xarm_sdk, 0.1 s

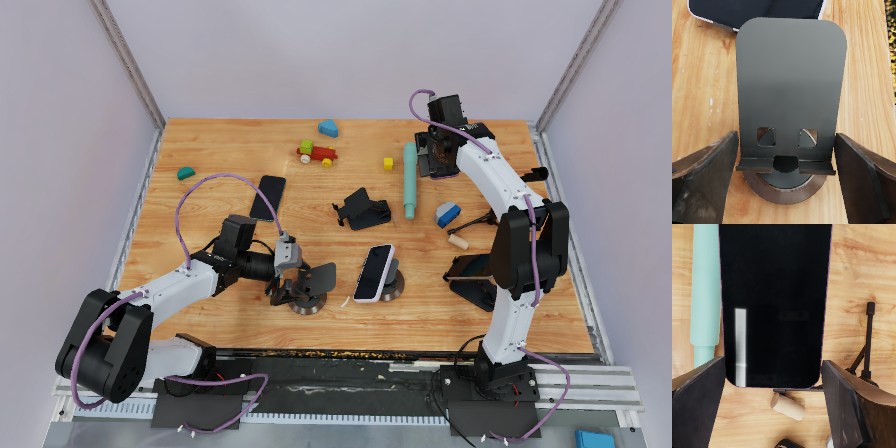R 463 -231 150, 58 -13 -80, 5 -98 19, 70. L 191 90 87, 2 -91 -40, -100 -2 0, 67. Camera -182 2 959, 51 2 -86, 2 -100 -1
right.set_servo_cartesian([463.1, -230.5, 150.2, 166.3, -34.5, 10.7])
right.set_gripper_position(650)
left.set_servo_cartesian([190.7, 89.7, 86.8, 179.9, -66.2, -88.7])
left.set_gripper_position(630)

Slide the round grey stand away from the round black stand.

right.set_servo_cartesian([495.4, -245.8, 118.4, 174.0, -35.5, 7.3])
right.set_gripper_position(463)
left.set_servo_cartesian([190.6, 89.8, 86.6, 179.9, -66.0, -88.8])
left.set_gripper_position(467)
